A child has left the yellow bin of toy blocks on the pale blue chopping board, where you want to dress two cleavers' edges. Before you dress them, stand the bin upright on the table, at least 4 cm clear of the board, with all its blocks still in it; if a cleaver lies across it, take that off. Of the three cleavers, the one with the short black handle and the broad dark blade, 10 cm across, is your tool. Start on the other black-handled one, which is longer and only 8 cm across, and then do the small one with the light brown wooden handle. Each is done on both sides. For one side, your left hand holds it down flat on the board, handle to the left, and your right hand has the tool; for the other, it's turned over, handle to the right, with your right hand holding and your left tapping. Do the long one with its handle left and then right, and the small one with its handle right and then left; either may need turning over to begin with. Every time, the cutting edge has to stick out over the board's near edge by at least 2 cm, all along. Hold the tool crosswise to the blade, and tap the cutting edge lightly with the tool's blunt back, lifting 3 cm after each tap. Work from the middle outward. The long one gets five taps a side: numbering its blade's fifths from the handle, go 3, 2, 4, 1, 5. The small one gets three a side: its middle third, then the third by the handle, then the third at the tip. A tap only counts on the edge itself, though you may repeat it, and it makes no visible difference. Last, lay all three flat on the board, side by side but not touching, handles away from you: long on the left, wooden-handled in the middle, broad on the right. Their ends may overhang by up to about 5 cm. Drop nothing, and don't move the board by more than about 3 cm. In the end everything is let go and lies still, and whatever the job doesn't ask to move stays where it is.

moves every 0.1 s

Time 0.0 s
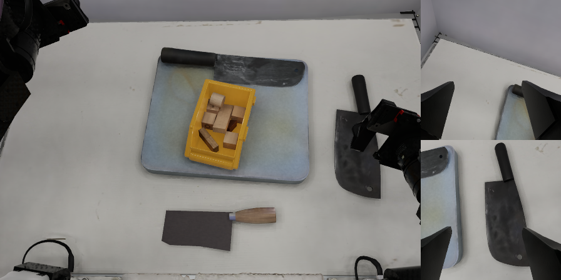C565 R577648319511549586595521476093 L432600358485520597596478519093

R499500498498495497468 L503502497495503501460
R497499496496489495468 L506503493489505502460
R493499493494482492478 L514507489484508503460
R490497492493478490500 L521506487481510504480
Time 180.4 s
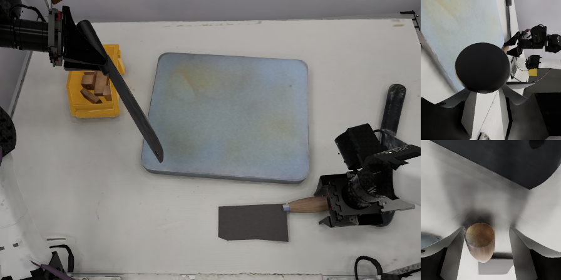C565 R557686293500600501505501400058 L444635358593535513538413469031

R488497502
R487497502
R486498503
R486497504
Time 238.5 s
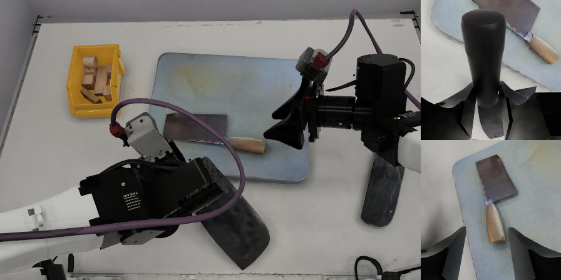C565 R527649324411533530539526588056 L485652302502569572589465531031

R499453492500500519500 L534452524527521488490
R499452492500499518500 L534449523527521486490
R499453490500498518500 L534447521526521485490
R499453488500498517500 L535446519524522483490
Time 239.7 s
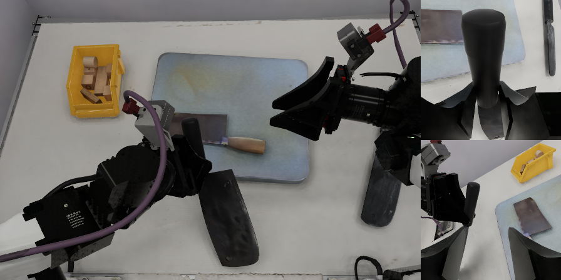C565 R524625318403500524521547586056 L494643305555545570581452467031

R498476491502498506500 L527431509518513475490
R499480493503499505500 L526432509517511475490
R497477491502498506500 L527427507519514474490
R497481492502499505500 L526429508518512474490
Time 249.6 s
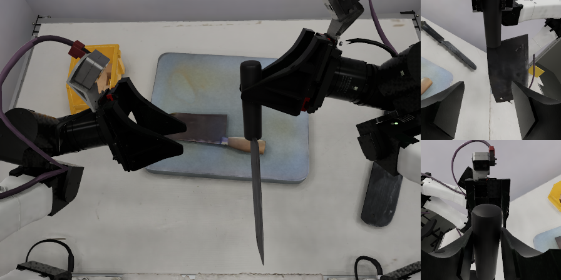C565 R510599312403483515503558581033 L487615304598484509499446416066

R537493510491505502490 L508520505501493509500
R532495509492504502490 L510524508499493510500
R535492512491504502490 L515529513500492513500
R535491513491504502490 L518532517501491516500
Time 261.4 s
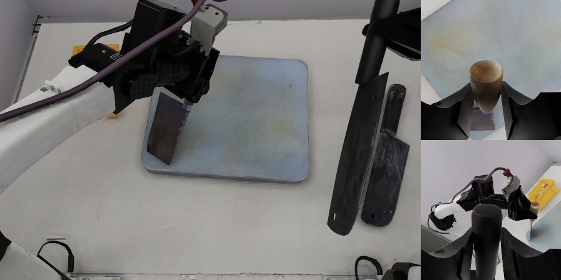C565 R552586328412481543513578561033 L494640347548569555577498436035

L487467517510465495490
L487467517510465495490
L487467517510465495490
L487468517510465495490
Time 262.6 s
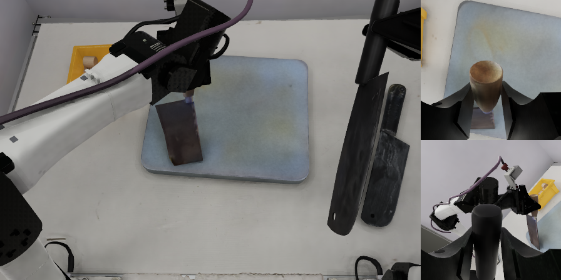C565 R552586328412481543513578561033 L487639354493566574599499511035

L486483504506474500490
L483485501505472501490
L486484501506476501490
L488484500506483502490
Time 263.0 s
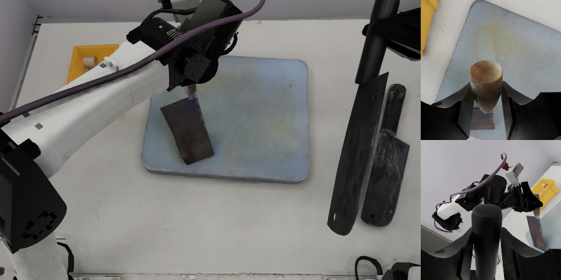C565 R552586328412481543513578561033 L486639355480567572596498529035

L487483498506488503490
L490483499506492502490
L492482500506493502490
L493482501506494503490
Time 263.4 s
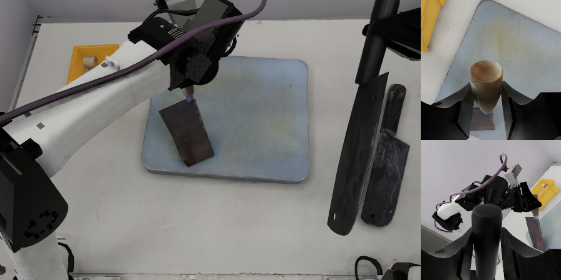C565 R552586328412481543513578561033 L484639354476567571594498533035

L494482501506495502490
L494485502505496502490
L494492502503498502490
L495495501
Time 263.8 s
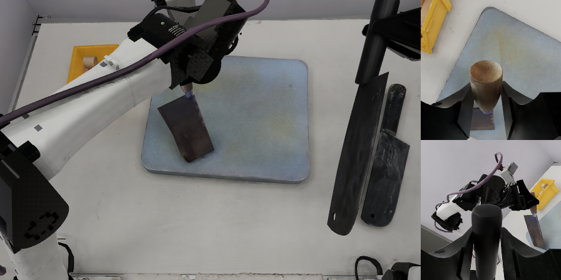C565 R552586328412481543513578561033 L484636354473563572593498537035

L497496501
L498497501
L499497501
L499497501
L499497501
L499497500
L500497500
L501497500
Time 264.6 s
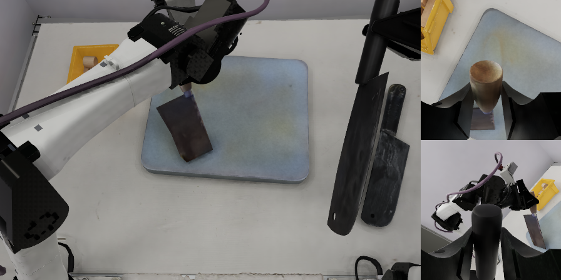C565 R552586328412481543513578561033 L483636355472563573593499537035

L501498500
L501497500
L501498500
L501498500
L501498490500493497490
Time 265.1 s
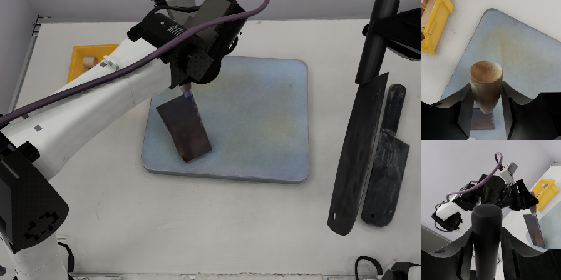C565 R552586328412481543513578561033 L483636355472563573593500537035

L500498480500485496490
L495502474498478494490
L491510471495475495490
L484528472490474495490
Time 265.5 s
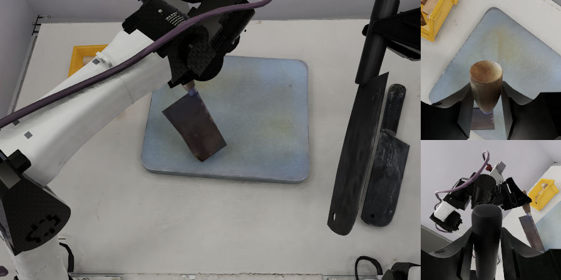C565 R552586328412481543513578561033 L483629350468564569586488551035

L477542475485474496490
R489506508498500499490 L473549477483476495490
R478512517497501498490 L474548478483478493490
R476513520497501498490 L478542482485482493490
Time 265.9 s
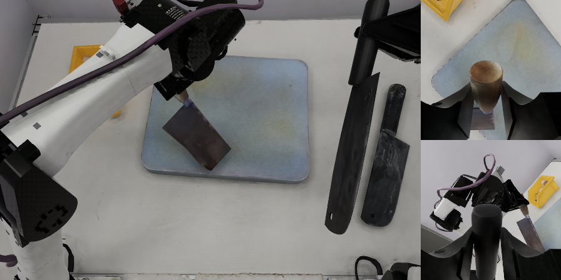C565 R549589329411484542513580559033 L477636346460573556573488568035

R472513523498503499490 L478545480484484493490
R474511528499506499490 L479545477483485491490
R477508527500506499490 L482540478485486492490
R475511528501506499490 L482536478486486489490
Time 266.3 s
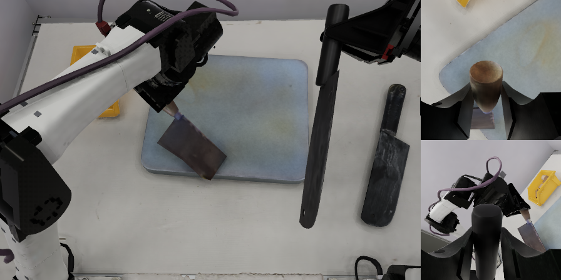C565 R539595334411487543514583554033 L470646343458581542563492578035

R473512529501505498490 L484532479488485487490
R476508526503504498490 L487529479489487487490
R473507524504503498490 L486532478489486487490
R471506523505503498490 L487536476489485485490
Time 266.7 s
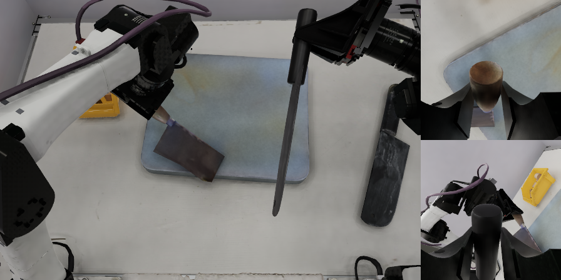C565 R531603341412491547517587547033 L464652340463587532552491585035

R474501519507502498490 L490535476489487487490
R470502518507501498490 L491539475489486486490
R470502517507500498490 L492542474489486485490
R473497515509500499490 L494540475490487486490
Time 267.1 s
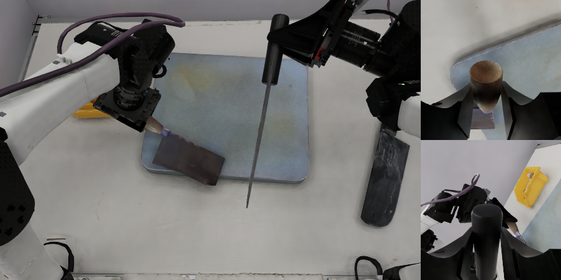C565 R522611346414496550521588542033 L459660335471593523541491591035

R470499514509499499490 L495543475490487486490
R468499514509498500490 L497545477490488485490
R471494512510498500490 L499543479490490486490
R469495511510497501490 L501538481491492488490
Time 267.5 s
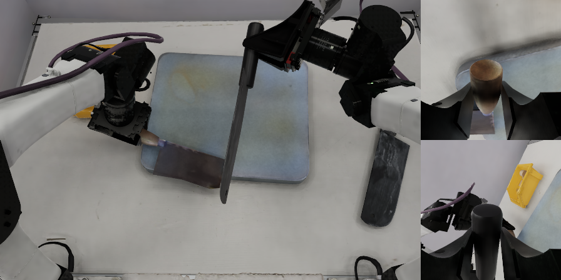C565 R514618350414501551524590538033 L456668332479596517532491594035

R468495510510497501490 L504531484492494490490
R471490509512497502490 L505526486493495492490
R468491508512497502490 L504522486493496493490
R469489506512496503490 L503520486492496494490
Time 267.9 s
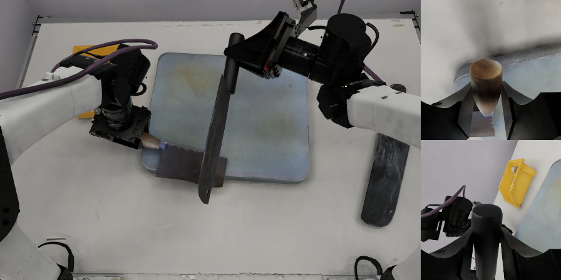C565 R507627353415507553527590533033 L456672331484598516529490595035

R470486506513496504490 L502520485492497494490
R477478504514495505490 L502519484491497495490
R481474503515495505490 L502519483491497496490
R482469502517495506490 L502517482491498497490
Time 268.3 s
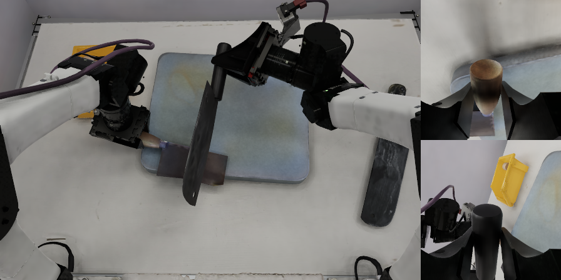C565 R500636355417512554531591528033 L456673332487598516528488595035

R481467502517494506490 L502518482491498497490
R480468500517494507490 L502518482491498497490
R481467499517493507490 L502518481491498497490
R483465499517493507490 L501516483491498498490
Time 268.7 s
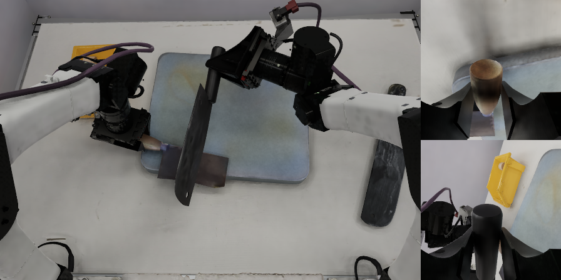C565 R498639355418514555533591526033 L457675330489598514527490596035

R484463500517493507490 L501513487493498498490
R484461500517493508490 L500509491494499499490
R484461500517493508490 L499507493496499500490
R485461499517493508490 L498504495497500501490
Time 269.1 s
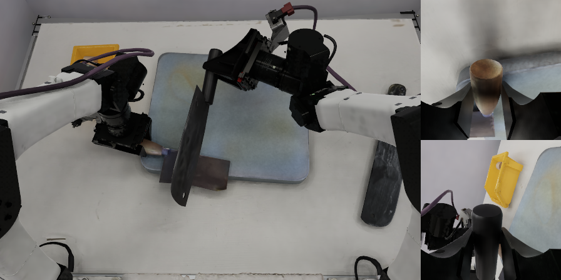C565 R496641356418515555534591525033 L457677329491599509526493596035

R487459499518492508490 L498502496
R488456499518492509490 L498501497
R489454499518492509490 L498501498
R489454499518492509490 L498501498
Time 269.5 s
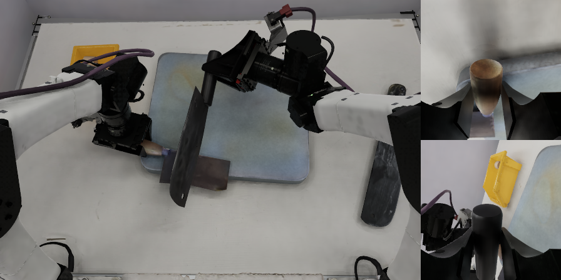C565 R496642356418515555534591525033 L457677328491599509525493596035

R489454499518492509490 L498501498
R490456498517492509490 L498501498
R492465495515493507490 L498501498
R494477493511494505490 L498501498
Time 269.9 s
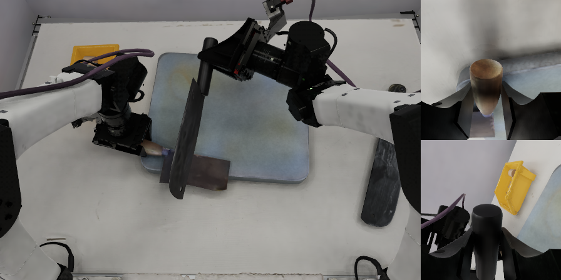C565 R494634357415506553528589536033 L457677328491599509525493596035

R497486494507496503490 L498501498
R498491497505498502490 L498501498
R500494500503500501490 L498501498
R501497502 L498500498
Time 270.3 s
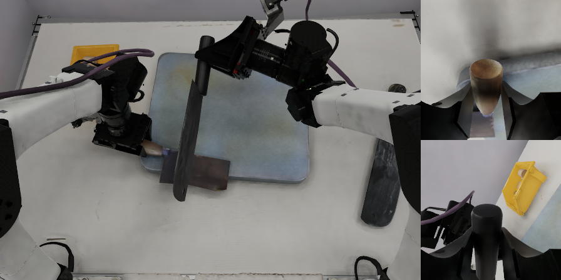C565 R492631355413501549524588541033 L457677328491599509525493596035

R502500503 L498500498
R502501503 L498500498
R502501503 L498500498
R502501503 L498500498
R501501502 L498500499
R501501502 L499500499
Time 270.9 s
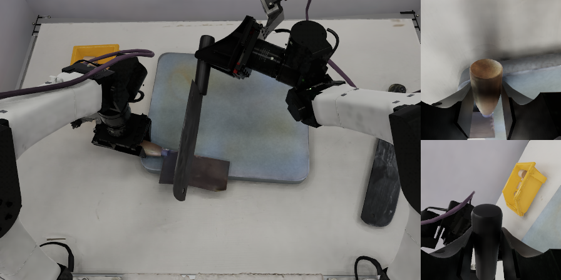C565 R492631355413500549524587542033 L457677328490599508525494597035

R501501502
R501501502
hold
hold
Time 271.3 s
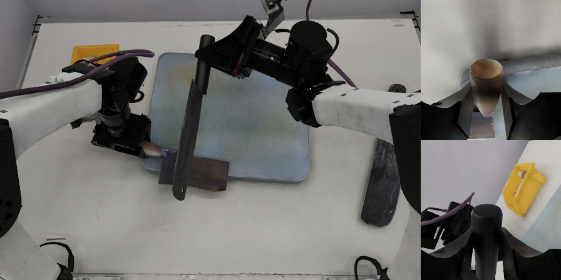C565 R493631355413500550525587542033 L457677328490599508525495597035

hold
hold
hold
hold
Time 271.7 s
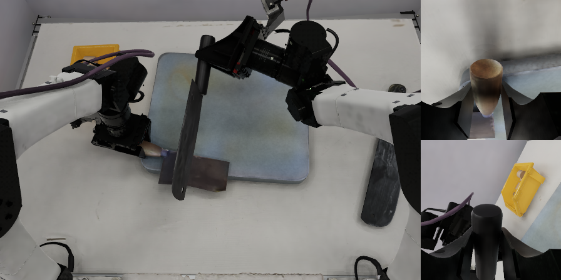C565 R493631356414501550525588541033 L457677328490599508525495597035

hold
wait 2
R499513499502500502490
R499528498502499503490
R499541498503499504490
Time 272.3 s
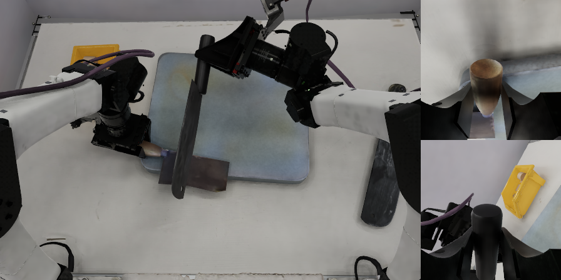C565 R492631356414499550524587543033 L457677328490599508525495597035

R500550496501499503490
R501551493
R502541492
R502530492
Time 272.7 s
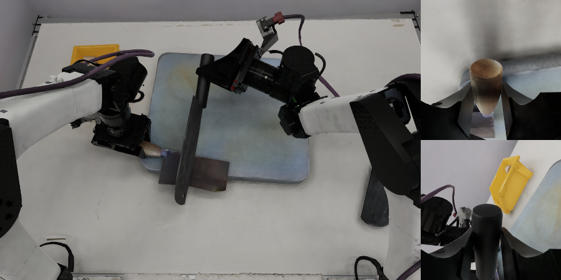C565 R492646357414499550524587542033 L457677328490599508525495597035

R502525492501499502490
R502528491
R503528491
R503526491502499498490
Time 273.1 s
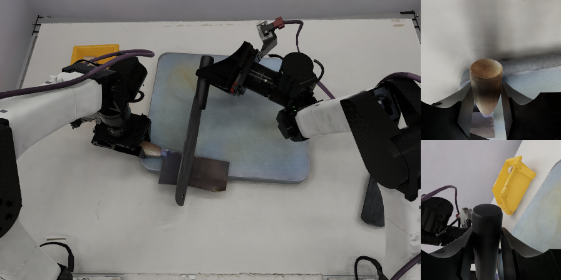C565 R492648357414495550519589541033 L457677328490599508525495597035

R503501491502499497490
R503478491502499496490
R503461491502499496490
R503443491503499497490
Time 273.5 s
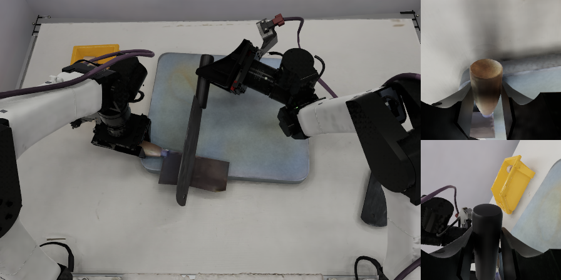C565 R492644357414498550522588541033 L457677328490599508525495597035

R490448493503499499490
R477465496
R464485499
R459500499497500498490
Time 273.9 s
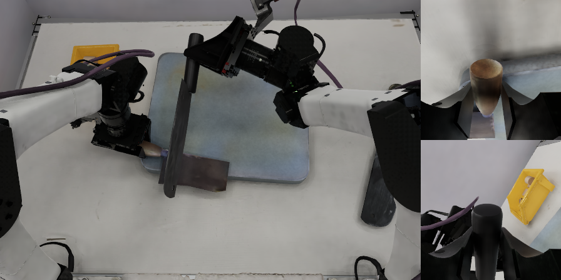C565 R485630356413494548519586547033 L457677328490599508525495597035

R471523500496501498490
R486544504496502498490
R499548506496503498490
R505546507498503498490
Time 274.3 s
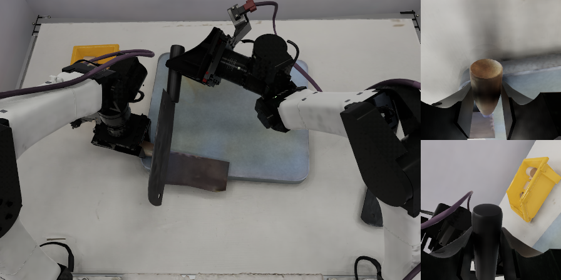C565 R477639355412498547521588543033 L457677328490599508525495597035

R507537504500503500490
R507529501503502501490
R507531499503502502490
R507533498
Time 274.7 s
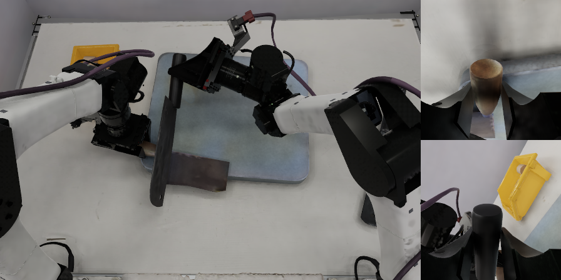C565 R477646356412497548521587544033 L457677328490599508525495597035

R507534498
R507525497
R507519497
R507495497502502498490
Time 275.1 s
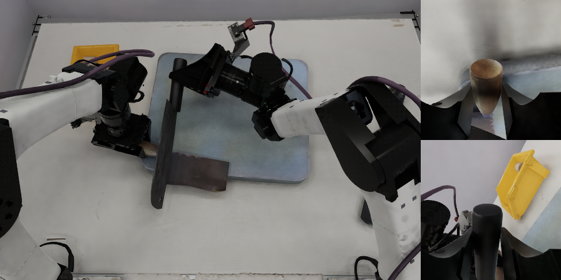C565 R477648356412496548519589542033 L457677328490599508526495597035

R507472497502502497490
R507456498502502497490
R507438497503501498490
R506443497504501501490
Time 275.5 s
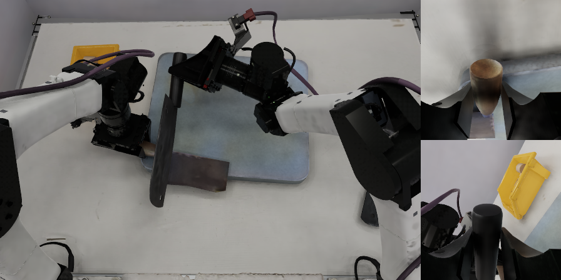C565 R478641356413499548522588542033 L457677328490599508526495597035

R505458499503501501490
R504478500
R504493500
R504494500
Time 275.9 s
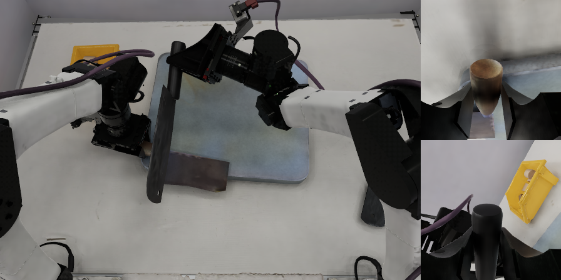C565 R478635356412499548522588542033 L457677328490599508526495597035

R504491500
R504489500
R504488500503501502490
R504488499503500502490
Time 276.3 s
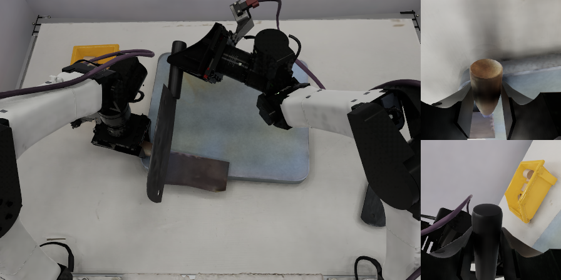C565 R479634356413499549523588542033 L457677328490599508526495597035

R503492499
R501496498
R500501498
R499503498
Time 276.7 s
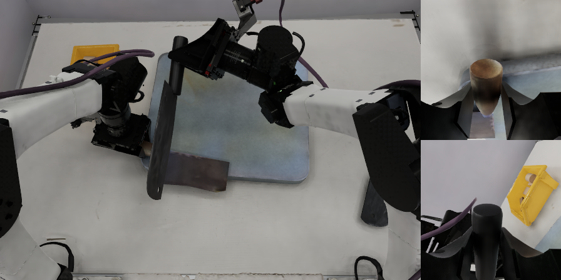C565 R479632356413497549522587544033 L457677328490599508526495597035

R499503498
R499504498
R499505498
R499506498
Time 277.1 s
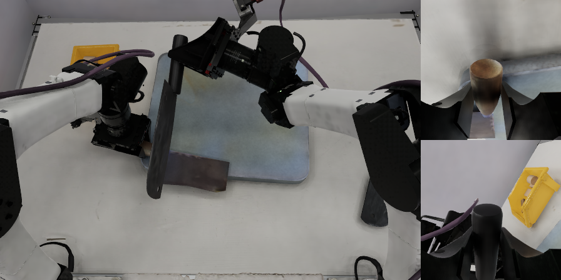C565 R479631356413496549521587545033 L457677328490599508526495597035

R499506498
R499506499
R499505499
R499504499
R499504500
R514505498
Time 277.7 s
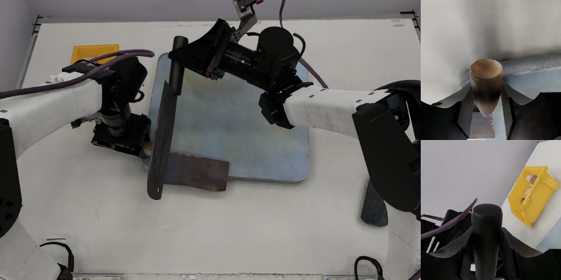C565 R479632356413496549521587545033 L457677328490599508526495597035

R529506496498501500490
R532506496
R539497497
R540483497503501503490
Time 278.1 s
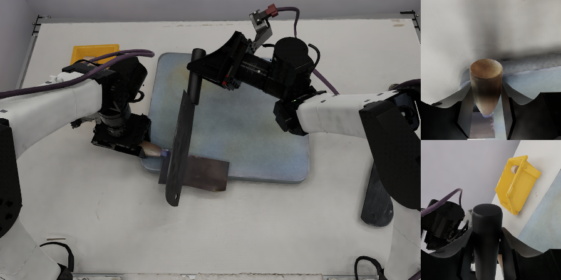C565 R489640355414502552525589539033 L457677328490599508526495597035

R533477494504500504490
R535479492504499504490
R537484492503499503490
R531490491501499502490
